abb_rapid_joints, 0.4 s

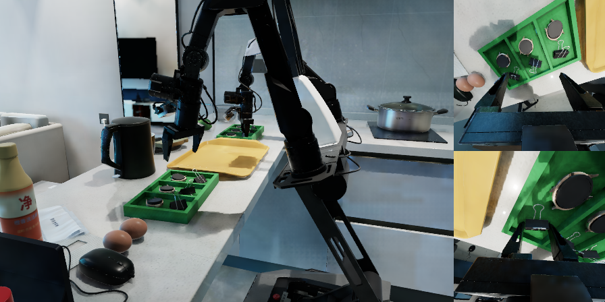R joints 9 122 -62 11 -2 -26, 339 -281 31, 1 0 -100, 56 -83 1, 43. L joints 19 93 -41 9 -12 34, 286 393 133, 24 -7 -97, -31 -95 0, 94. Camera -152 1132 389, 37 -89 -28, -92 -38 0
T_ROB_R: MoveAbsJ [8.8,121.6,-61.6,11.2,-2.1,-25.9], vmax, fine, tool0;
T_ROB_R: g_MoveTo 42.9;
T_ROB_L: MoveAbsJ [19.0,92.9,-41.3,9.1,-12.4,33.9], vmax, fine, tool0;
T_ROB_L: g_MoveTo 93.5;

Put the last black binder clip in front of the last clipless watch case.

T_ROB_R: MoveAbsJ [8.8,122.1,-61.6,11.5,-1.8,-25.9], vmax, fine, tool0;
T_ROB_R: g_MoveTo 55.5;
T_ROB_L: g_MoveTo 94.8;
